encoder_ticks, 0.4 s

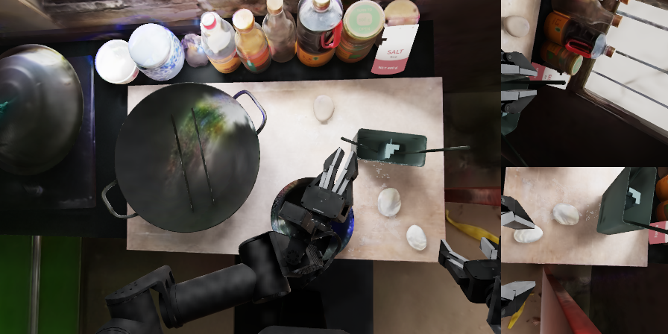R joints 71 -31 -30 -155 -57 55 -21, 162 -311 143, 46 4 -88, 9 -100 0, 68. L joints -2 23 -72 -103 30 -23 44, 332 -78 190, 92 -39 -10, -31 -85 43, 19. Camera 280 12 871, 5 14 -99, 1 -99 -14
2856,1692,1702,289,1396,2673,1813,68,2024,2309,1234,879,2392,1787,2548,19

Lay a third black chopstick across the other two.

2856,1692,1702,289,1396,2673,1813,68,2002,2286,1245,908,2412,1794,2533,20
